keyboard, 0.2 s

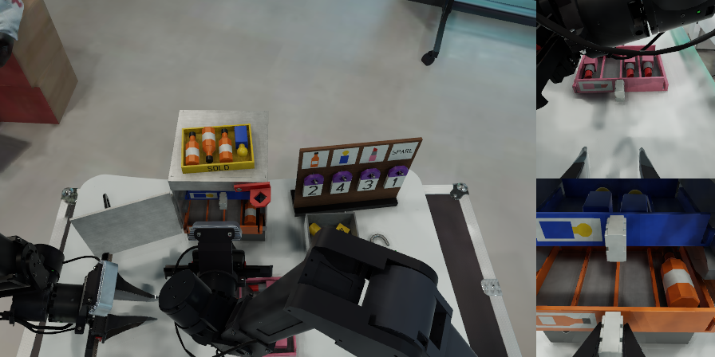R -72 692 360, 0 31 95, 100 0 0, 12. L -182 705 240, 95 32 5, 5 0 -100, 30. Camera 780, 1 82 58, 100 -1 0

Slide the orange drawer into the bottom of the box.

R> d1 w22 x12
